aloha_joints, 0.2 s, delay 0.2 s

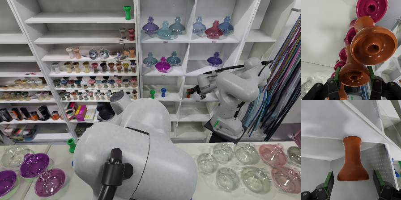R joints 76 -87 -131 -125 1 201 81, 475 -811 73, 75 2 -66, -2 100 0, 80. L joints 15 -24 -70 -148 -57 136 -79, 243 83 369, -9 -27 -96, 93 -38 2, 55. Camera -206 473 1136, 53 -55 -65, -72 -69 0
[0.264, -0.417, -1.230, -2.578, -0.988, 2.367, -1.382, 0.63, 1.324, -1.526, -2.290, -2.178, 0.017, 3.511, 1.422, 0.91]

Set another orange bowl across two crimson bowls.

[0.272, -0.417, -1.236, -2.582, -0.992, 2.375, -1.366, 0.17, 1.326, -1.536, -2.290, -2.174, 0.006, 3.520, 1.428, 0.92]
